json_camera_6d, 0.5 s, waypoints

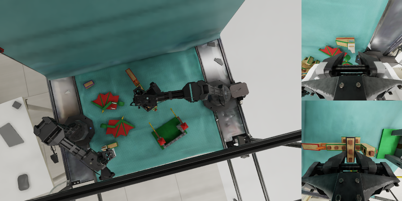R -25 -9 1366, 21 -3 98, 57 82 -10, 31. L -285 310 1350, -9 -12 99, -95 31 -5, 49. Camera 1495, 1 -12 -99
{"right": {"position": [-0.025, -0.009, 1.366], "rotation": [0.796, -0.576, -0.185, 0.567, 0.817, -0.100], "gripper": 0.031}, "left": {"position": [-0.285, 0.310, 1.350], "rotation": [0.304, 0.941, 0.146, -0.948, 0.314, -0.048], "gripper": 0.049}}

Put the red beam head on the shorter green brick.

{"right": {"position": [-0.024, -0.010, 1.366], "rotation": [0.796, -0.576, -0.188, 0.567, 0.817, -0.102], "gripper": 0.000}, "left": {"position": [-0.290, 0.302, 1.401], "rotation": [0.303, 0.941, 0.149, -0.948, 0.314, -0.051], "gripper": 0.050}}
